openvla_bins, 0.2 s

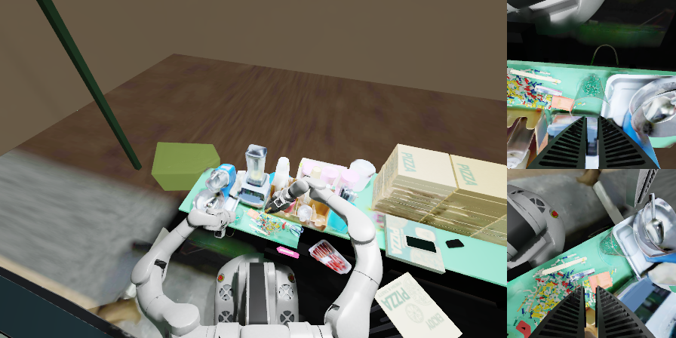R 80 241 1237, -48 51 72, -57 -80 19, 14. L -126 267 1218, 14 16 98, -97 -17 16, 14. Camera 1247, 1 -68 -73

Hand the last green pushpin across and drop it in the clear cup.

done
